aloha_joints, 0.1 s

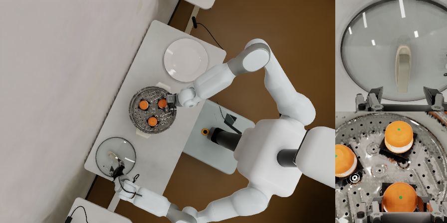R joints 51 71 -105 92 141 -24 23, 573 -1 198, 36 23 -91, 53 -85 0, 53. L joints 7 -40 23 -49 137 -44 -28, 678 487 116, 50 -12 -86, 21 98 -1, 68. Camera 511 78 1466, 1 -4 -100, -89 -45 1
[0.120, -0.698, 0.405, -0.862, 2.389, -0.761, -0.491, 0.76, 0.887, 1.235, -1.838, 1.605, 2.455, -0.416, 0.410, 0.60]

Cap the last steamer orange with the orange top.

[0.109, -0.690, 0.437, -0.865, 2.368, -0.756, -0.475, 0.76, 0.882, 1.238, -1.838, 1.604, 2.453, -0.413, 0.408, 0.53]
